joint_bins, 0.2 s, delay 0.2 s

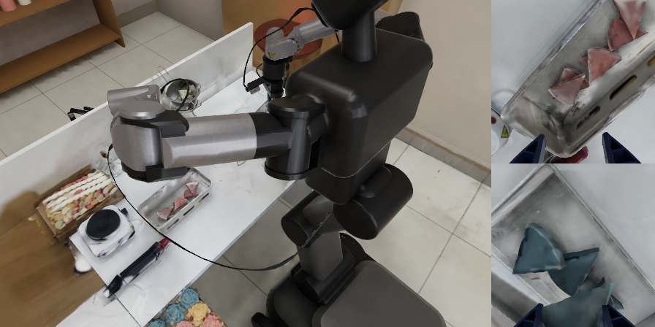R joints -71 -50 79 -74 99 -68 70, 420 -219 80, 0 0 -100, 89 -45 0, 38. L joints -80 87 -87 -99 -83 -68 -79, 364 361 203, 0 0 -100, -64 -76 0, 37. Camera -276 610 1011, 45 -44 -77, -70 -72 0

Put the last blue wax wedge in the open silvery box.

128 128 128 128 128 128 128 120 128 128 128 128 128 128 128 93
